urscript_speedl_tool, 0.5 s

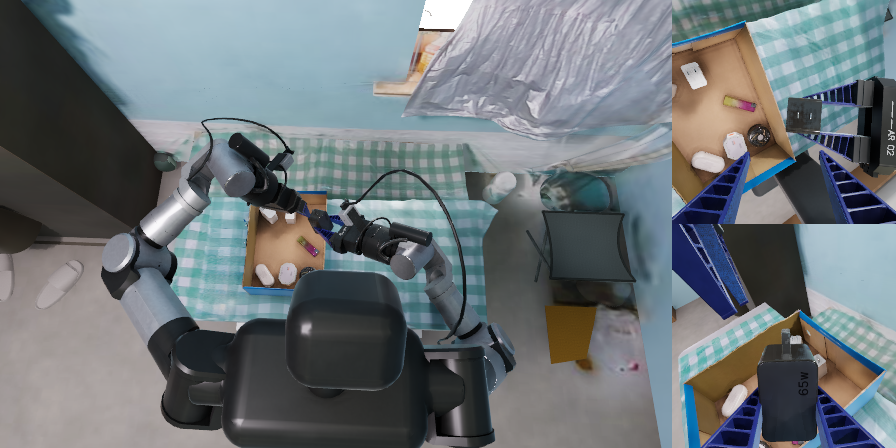R -37 1106 356, -82 38 44, 54 24 81, 41. L -97 1043 365, 45 89 0, 85 -43 -31, 64. Camera 1341, 0 95 31, 100 0 0

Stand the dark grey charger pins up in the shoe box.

speedl(in_tool([0.020, -0.019, 0.011, 0.03, 0.09, -0.08]), a=5) # right
rq_move(255) # right
speedl(in_tool([-0.002, 0.022, -0.014, -0.09, -0.01, 0.09]), a=5) # left
rq_move(98) # left
